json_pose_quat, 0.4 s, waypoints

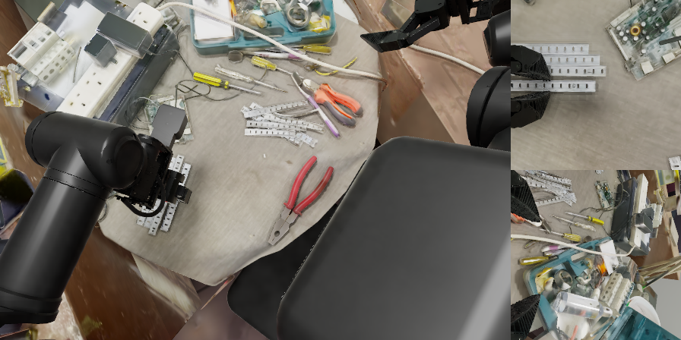R 265 -444 157, 74 30 -60, 37 -93 0, 95. L 373 49 21, -1 0 -100, -95 -32 0, 16. Camera 172 29 779, 12 -16 -98, -81 -59 0
{"right": {"position": [0.265, -0.444, 0.157], "rotation": [0.083, -0.878, -0.170, -0.440], "gripper": 0.095}, "left": {"position": [0.373, 0.049, 0.021], "rotation": [0.001, 0.814, -0.581, -0.003], "gripper": 0.016}}

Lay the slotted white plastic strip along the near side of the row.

{"left": {"position": [0.375, 0.050, 0.021], "rotation": [-0.002, 0.814, -0.580, -0.002], "gripper": 0.000}}
